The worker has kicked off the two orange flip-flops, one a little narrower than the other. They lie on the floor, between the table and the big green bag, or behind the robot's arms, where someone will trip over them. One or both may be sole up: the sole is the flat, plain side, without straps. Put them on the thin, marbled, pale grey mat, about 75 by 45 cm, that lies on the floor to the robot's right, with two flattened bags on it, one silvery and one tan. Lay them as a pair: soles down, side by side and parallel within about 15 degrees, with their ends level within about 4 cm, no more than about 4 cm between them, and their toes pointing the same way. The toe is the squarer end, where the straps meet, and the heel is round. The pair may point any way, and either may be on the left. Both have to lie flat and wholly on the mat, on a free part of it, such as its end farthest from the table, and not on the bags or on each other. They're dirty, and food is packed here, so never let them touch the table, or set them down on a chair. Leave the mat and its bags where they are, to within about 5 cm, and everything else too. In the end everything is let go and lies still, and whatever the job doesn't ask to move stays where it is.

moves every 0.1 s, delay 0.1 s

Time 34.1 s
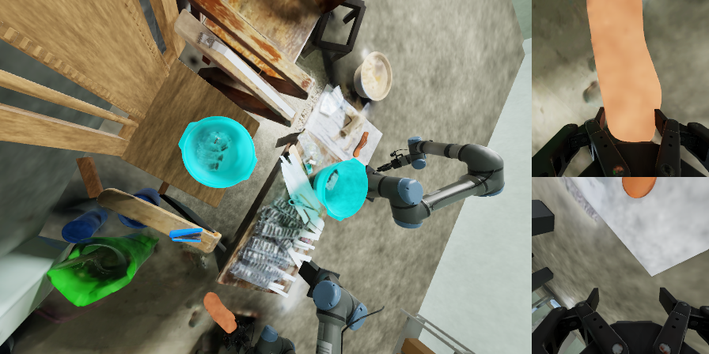C615 R860760195450574455574564521088 L556736000474596490588528537070

R487491428507484529500 L573470442490490503490
R487491431510486530500 L576471445490489502490
R488491433511487530500 L579472447490488501490
R488491434514489530500 L581473451490488500490
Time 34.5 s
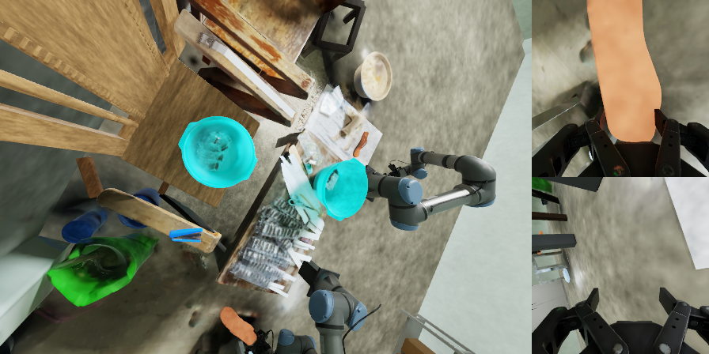C615 R857757173435559452545580539088 L580727000474594477583534544070

R489491435515490529500 L583473454490488499490
R489491437517492529500 L586475459490488497490
R489491438518493528500 L588475461489487497490
R488490439519494528500 L591477466489487495490
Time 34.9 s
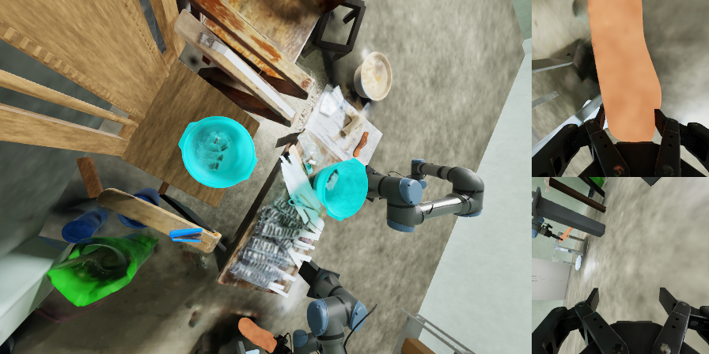C615 R853753150421542455510580559088 L611718000481590461576538552070

R488490439520495527500 L592478468489487495490
R486489440522496527500 L593480474491487494490
R486489440523497526500 L594481477491486494490
R483488441524498525500 L596482484492486492490
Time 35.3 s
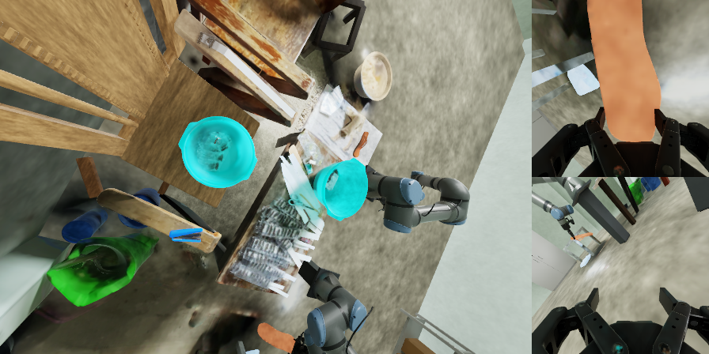C615 R848749128412525459481560578088 L645711000495586448570540560070

R483488441524499524500 L597483487491486491490
R480488443525500523500 L598486495493486491490
R480489445525501522500 L598487499493486491490
R480490453522502518500 L598488506495486490490
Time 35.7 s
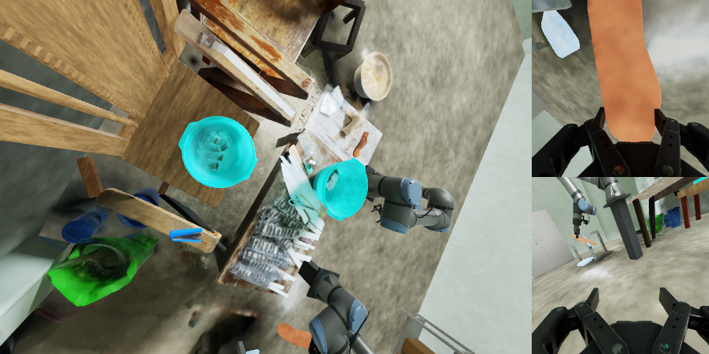C615 R842744107407510465468526591088 L681705000514579441563539568070

R482491460519502515500 L598489509495486489490
R483493468515502512500 L597491516497486489490
R485494471514502511500 L596492520497486489490
R490497483508501507500 L595493528498486489490
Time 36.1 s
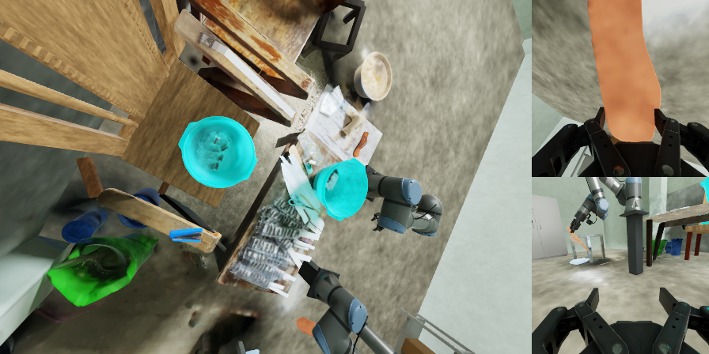C615 R836741094405501468468500595088 L716702000535573442555534576070

R496499493504500503500 L594493532498486488490
R499501500 L591494540500486488490
L589494544501486488490
L585496550502485489490
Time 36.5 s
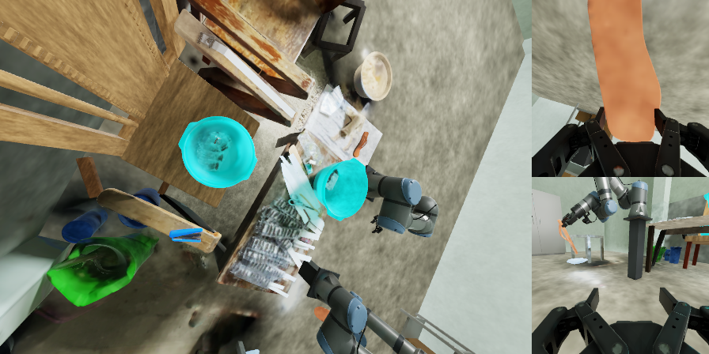C615 R835741093405500469469496595088 L753699000558565451544526586070

L583496554502485489490
L578498560502485489490
L576498564503486489490
L571499570504485490490
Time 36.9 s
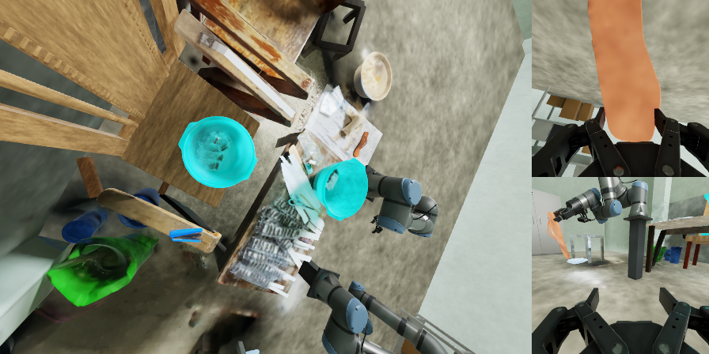C615 R835741093405500469469496595088 L778698000572558463532519593070

L568499573505485490490
L561500578505485490490
L557501580506485491490
L551501585507485492490
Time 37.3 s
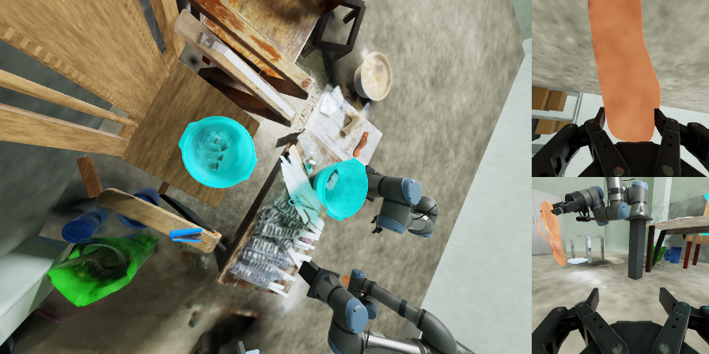C615 R835741092405500469469496595088 L802698007584550482515510598070

L548501587507485492490
L540502591508485492490
L536503592508485492490
L529504595508484493490
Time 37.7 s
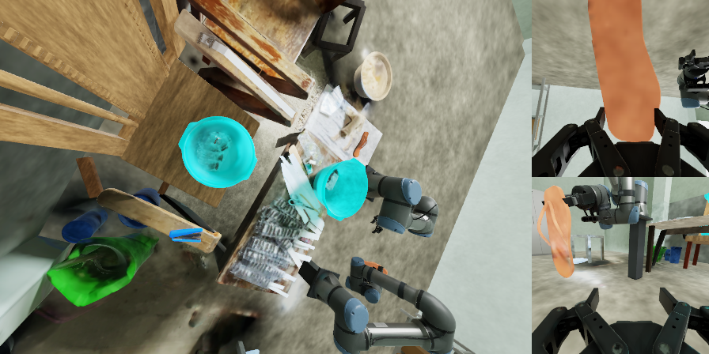C615 R835741092405500468469496595088 L819699044591541506494498600070

L525504596508484493490
L517504589508486495490
L512503579508488496490
L506503570507489497490
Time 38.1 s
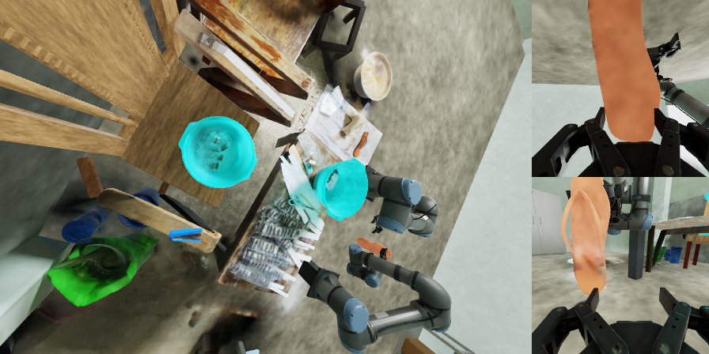C615 R835741092405500468469496595088 L824700072591535523479490597070

L503503566506489497490
L501502541504493498490
L500501517501497499490
hold
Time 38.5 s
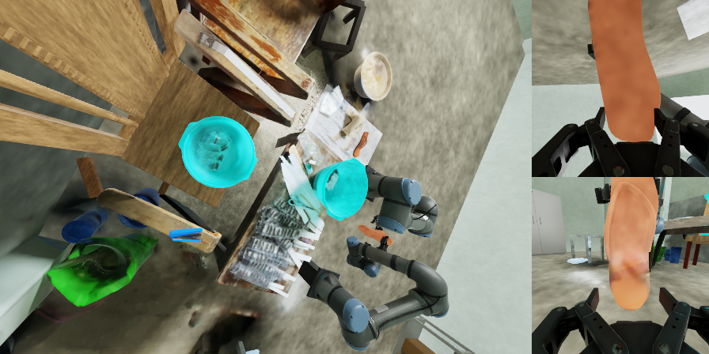C615 R835741092405500468469496595088 L825701089589531534469486594070

hold
hold
hold
R491500497
R482500495500501500500
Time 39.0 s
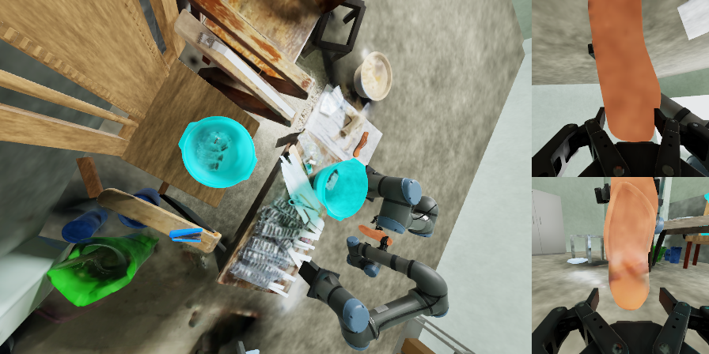C615 R835741092405500468468496595088 L825701089589531534469486594070

R471500491
R467500490
R468500490
R473499492
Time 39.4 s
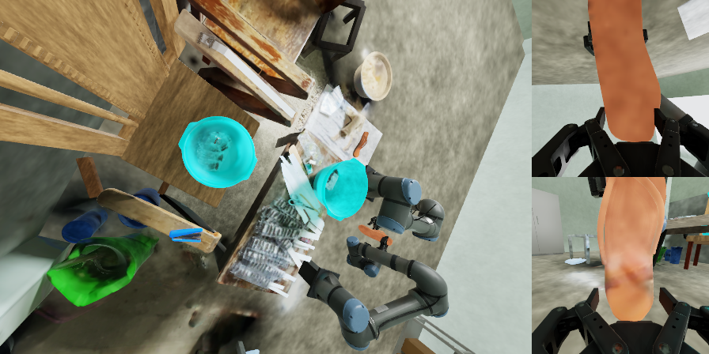C615 R824741089405500469469496595088 L825701089589531534469486594070

R480499494
R484499495
R491500497
R496500499
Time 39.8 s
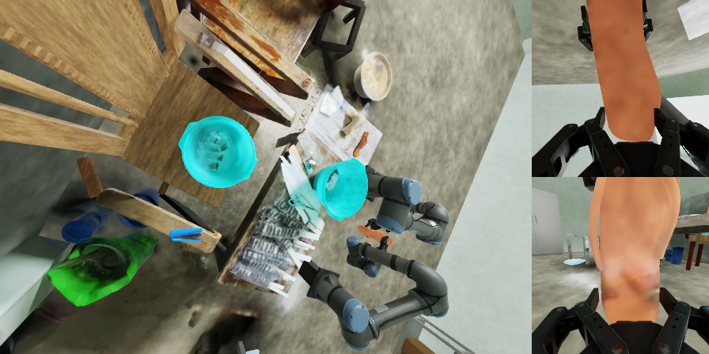C615 R818740087405500469469496595088 L825701089589531534469486594070

hold
hold
R500500500500501500460
R500500500500501500460
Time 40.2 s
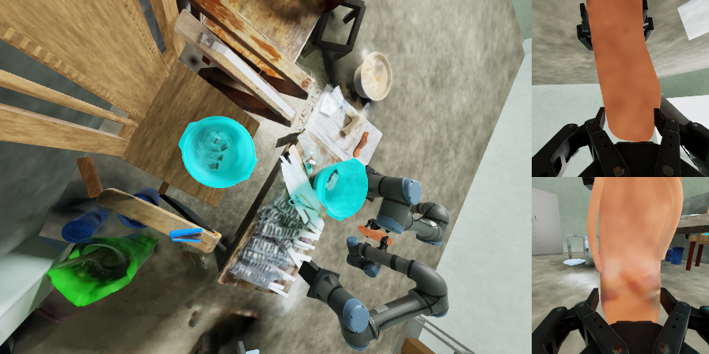C615 R818740087405500469469496595087 L825701089589531534469486594070

R500500500500501500460
R498501501500500501460
R498501501500500501460
R499501501500500500460
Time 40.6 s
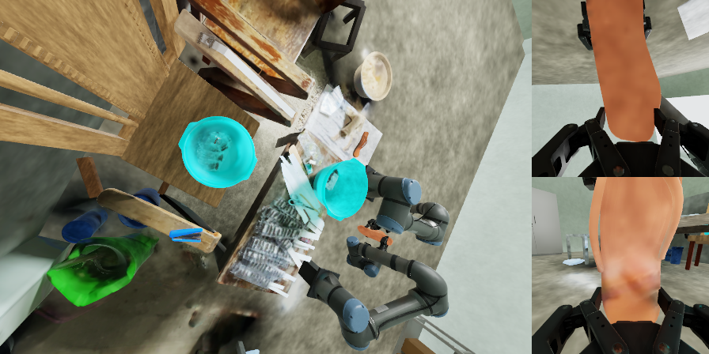C615 R817740087405499470470496595080 L825701089589531534469486594070

hold
hold
hold
hold
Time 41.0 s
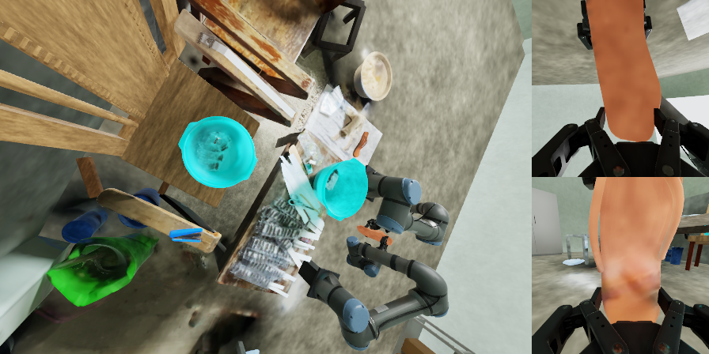C615 R817740087405500470470496595081 L825701089589531534469486594069

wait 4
L501499499500500500519
L501499499500500500519
L501499499500500500519
L500499500501500500512
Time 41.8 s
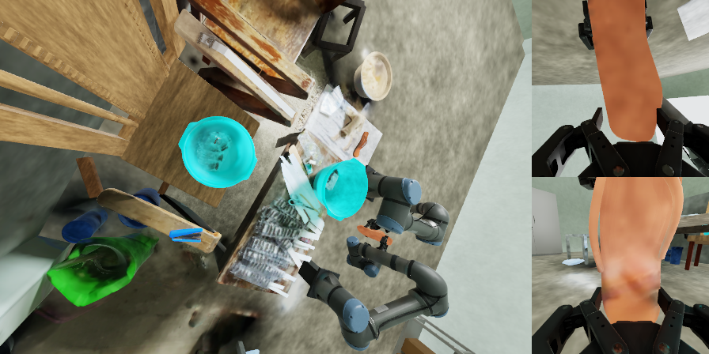C615 R817741088405500470470496595080 L825701089589531534469486594088

hold
hold
hold
hold
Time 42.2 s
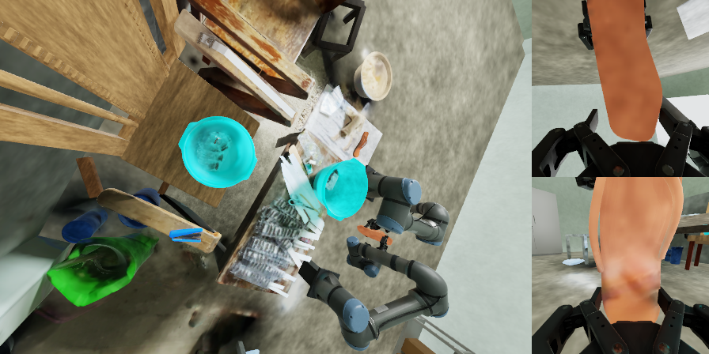C615 R817740087405500470470496595080 L825701089589531534469486594088

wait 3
R512504504 L490497497
R523507508 L481493493
R538510520494500495490 L468489488
R542510528488500491490 L464487486
R544507536480500484490 L467489488
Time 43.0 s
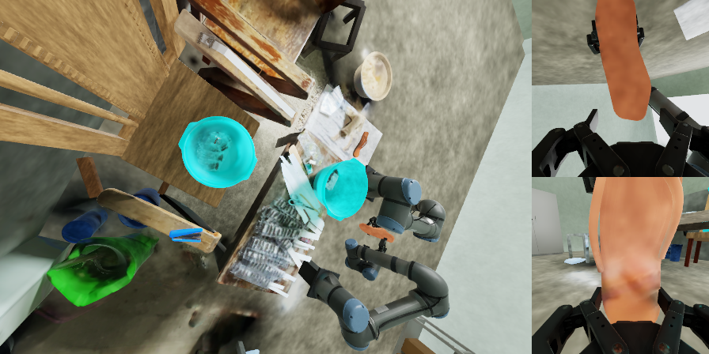C615 R831743095405505469470508595080 L814697085589531534469485594088

R540504538476500481490 L475492491
R534500541474501478490 L488496496
R533498541474502477490 L494499498
R528498543475503477490
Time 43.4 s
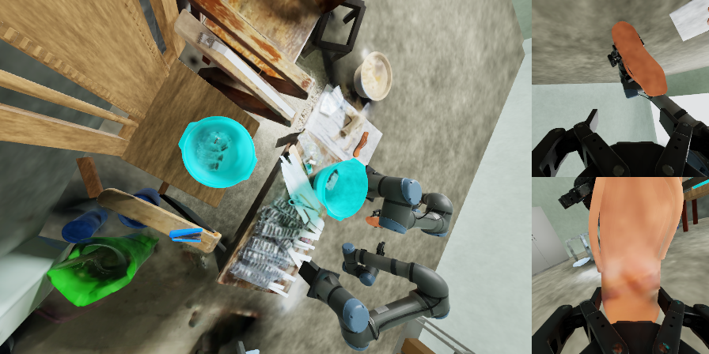C615 R843744107408518467476540588080 L810696083589531534469485594088

R527498543475504476490
R524498545477506476490
R524498546477506475490
R521499549479508475490
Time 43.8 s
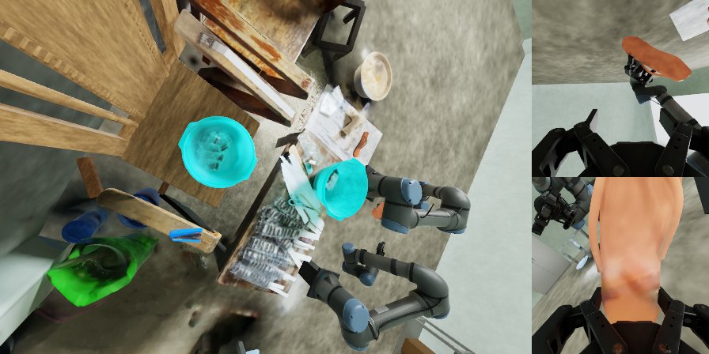C615 R852743123414536464499569572080 L810696083589531534469485594088

R519499550479508474490
R517499552481510473490
R516500553481511473490
R515502555483513473490
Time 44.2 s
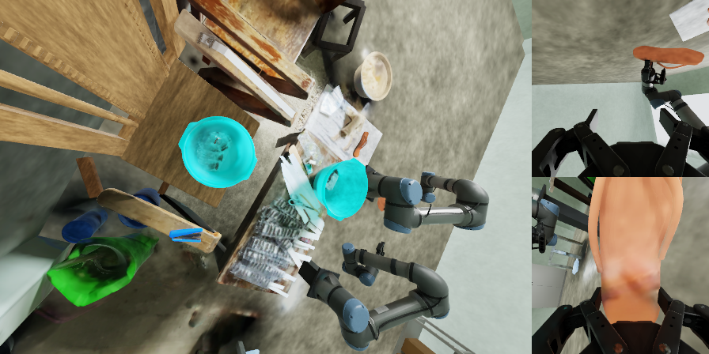C615 R860743144427556462536580549080 L810696083589531534469485594088

R514504556485514473490
R512506558487515472490
R511507560488516472490
R509510562490518472490
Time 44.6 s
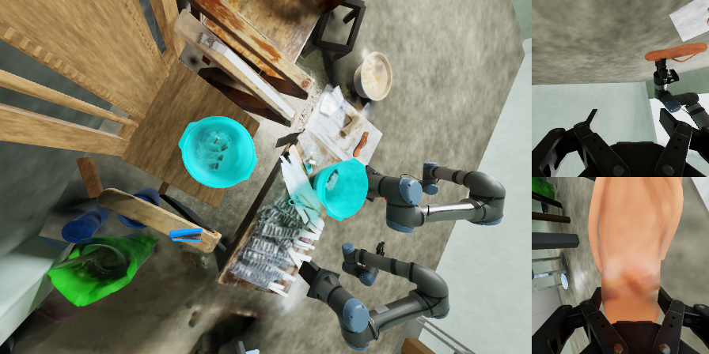C615 R864745163441572463566569529080 L810696083589531534469485594088

R509512563492518473490
R508516564495520473490
R508518565497521473490
R506521567500523474490
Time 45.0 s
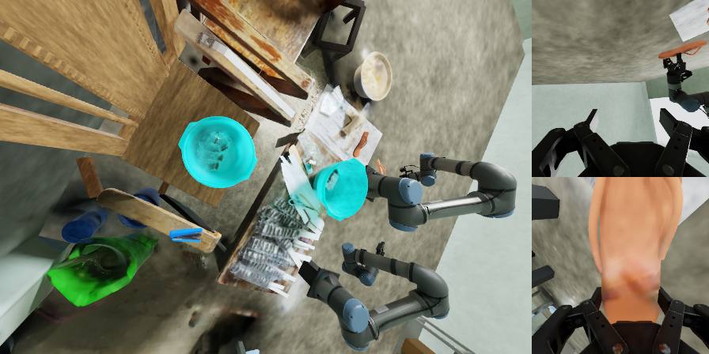C615 R868750186460587470590543505080 L810696083589531534469485594088

R505523569501523475490
R503526571505524476490
R500530571507524477490
R497533568509523480490
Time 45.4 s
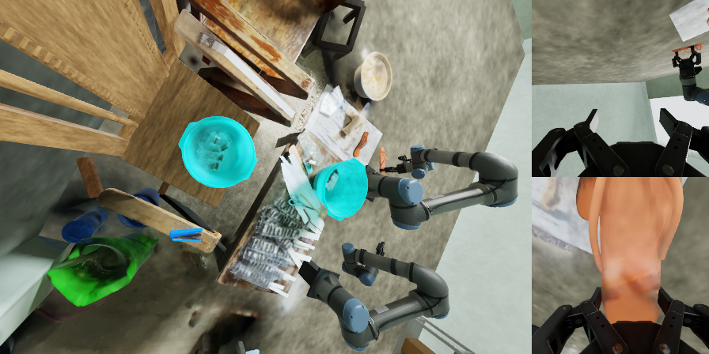C615 R870758212483597483597513478080 L810696083589531534469485594088

R495535564510522483490
R493536551510518488490
R492536539509514491490
R493533521505508496490
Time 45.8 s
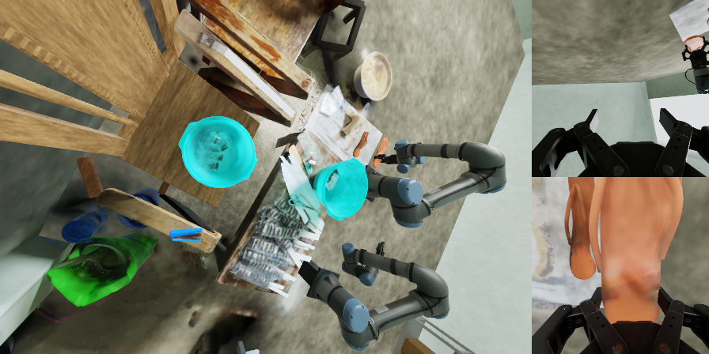C615 R868771232498600497590501456080 L810696083589531534469485594088

R495530512503505498490
R498518503
R498509502
hold
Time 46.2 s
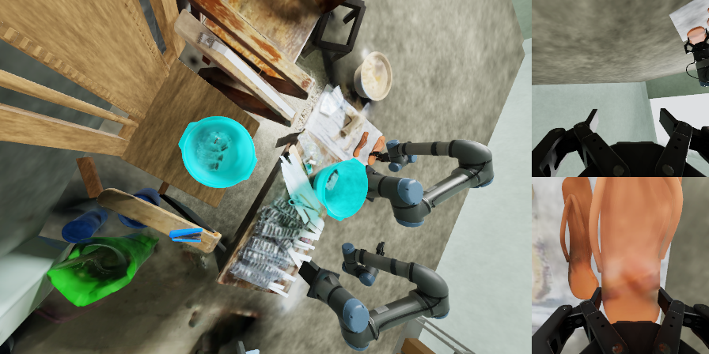C615 R867778235500600500588500452080 L810696083589531534469485594088

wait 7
R500510500502501498490
R500520500504502497490
R501533501504502498490
R501537501502502499490
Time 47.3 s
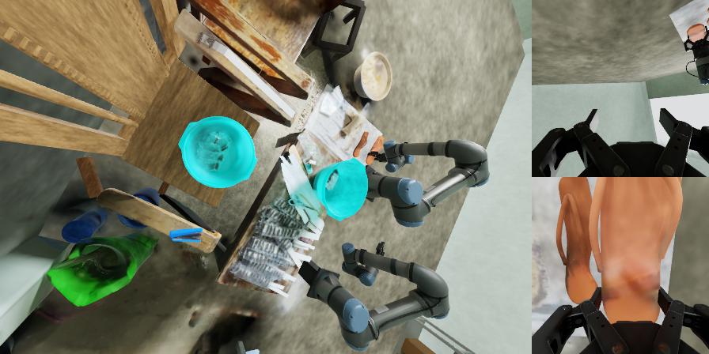C615 R867786235502600504587500451080 L810696083589531534469485594088

R501536501
R500531500
R500523501
R500518501
